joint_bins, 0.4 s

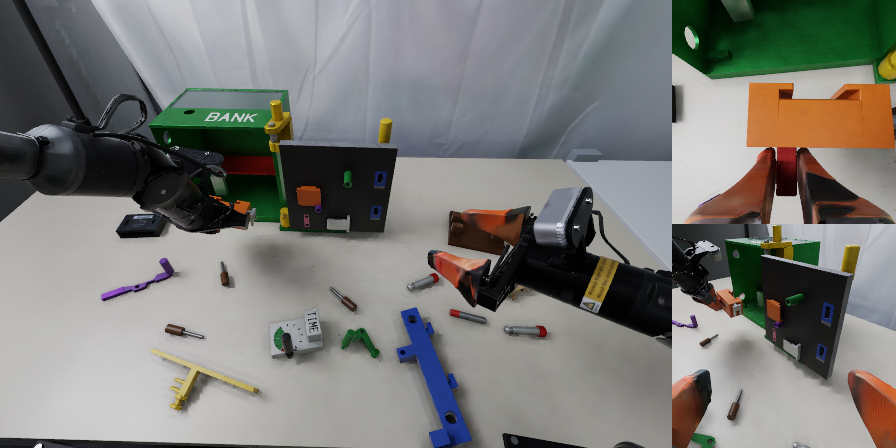R joints -17 73 -12 -75 -64 36, 255 -173 193, 67 70 -23, 72 -70 -3, 99. L joints -13 100 -53 27 25 -35, 380 213 98, 51 7 -86, -10 -98 -14, 12. Camera -14 -12 481, 72 0 -70, 0 -100 0

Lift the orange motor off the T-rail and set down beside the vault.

128 128 128 128 128 128 255 155 147 130 132 106 145 0
